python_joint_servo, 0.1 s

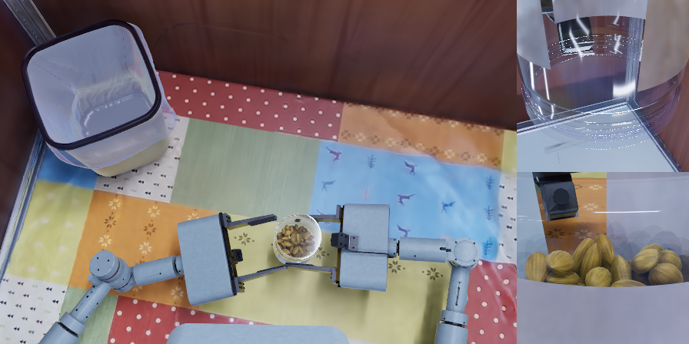R joints 140 -94 -77 -83 70 97 -90, 381 -67 127, 8 97 -25, 100 -8 0, 84. L joints -121 -84 123 -97 -111 46 -73, 372 -27 162, 21 -95 22, 98 21 -1, 88. Camera 202 -1 1206, 28 1 -96, 2 -100 0
right.servo_j([2.437, -1.638, -1.349, -1.453, 1.222, 1.700, -1.567])
right.gripper.move(0.084)
left.servo_j([-2.120, -1.473, 2.153, -1.692, -1.936, 0.811, -1.275])
left.gripper.move(0.088)

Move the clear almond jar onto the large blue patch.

right.gripper.move(0.078)
left.servo_j([-2.114, -1.462, 2.147, -1.707, -1.940, 0.814, -1.278])
